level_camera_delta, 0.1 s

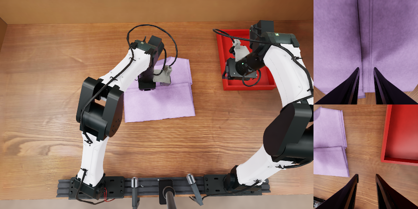R 271 657 328, -21 97 12, 98 20 3, 28. L -42 756 332, -2 100 -3, 9 -3 -100, 27. Camera 791, 0 95 31, 100 0 0

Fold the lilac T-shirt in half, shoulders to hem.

R500500500500500500499 L499503500502500500501
